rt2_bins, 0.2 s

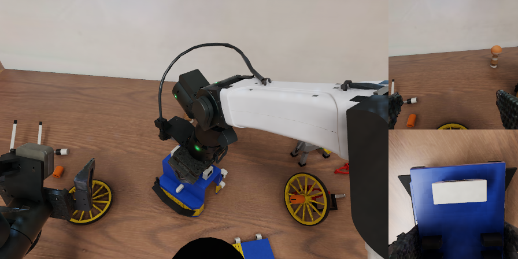R 321 28 90, 14 23 -96, 84 -54 0, 65. L 235 253 188, 99 -2 -13, -3 -100 -8, 92. Camera -25 2 567, 70 4 -71, 9 -100 3

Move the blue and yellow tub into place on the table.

0 129 118 138 128 127 132 128 128 128 128 128 128 128 2
